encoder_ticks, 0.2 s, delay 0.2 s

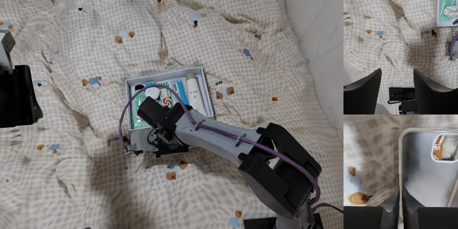R joints 47 117 79 -46 -8 -47, 255 6 24, -4 16 -99, 100 7 -3, 3. L joints 12 86 113 -88 6 11, 278 305 341, 49 0 -87, -1 -100 -1, 47. Camera 67 27 810, 36 -2 -93, -9 -100 -2
2578,3383,2943,1524,1958,1515,3,2181,3029,3333,1050,2112,2170,47

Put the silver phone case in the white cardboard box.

2574,3322,3083,1389,1977,1607,0,2181,3029,3333,1050,2112,2170,46
